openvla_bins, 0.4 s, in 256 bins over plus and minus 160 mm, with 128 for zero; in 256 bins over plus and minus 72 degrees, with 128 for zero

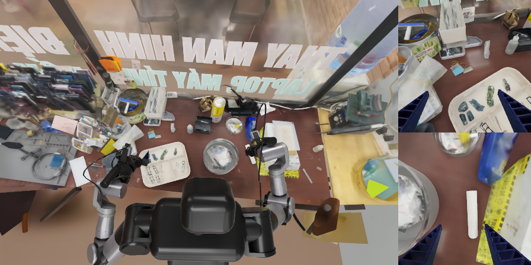R 308 97 1223, -11 -3 99, 96 -25 10, 64. L -327 94 1138, 21 -56 80, 97 24 -9, 103. Camera 1322, 1 -33 -94

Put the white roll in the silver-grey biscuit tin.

141 141 142 119 129 125 146 128 128 128 128 128 128 255
